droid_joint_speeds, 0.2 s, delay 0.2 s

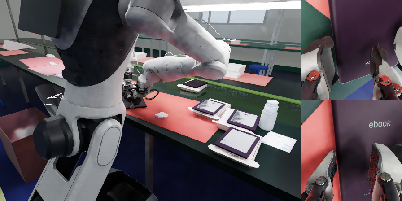R joints -25 -65 -14 -104 -82 -37 25, 211 86 26, -12 53 -84, 58 72 38, 40. L joints -19 -66 65 -104 -41 -4 -21, 260 152 29, -22 -30 -93, -52 -77 37, 40. Camera -421 -605 460, 69 60 -40, 66 -76 0

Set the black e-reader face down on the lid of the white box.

[0.09, 0.02, 0.10, -0.13, 0.20, -0.09, 0.15, 0.69, -0.19, 0.07, 0.00, -0.14, -0.03, 0.02, -0.08, 0.68]
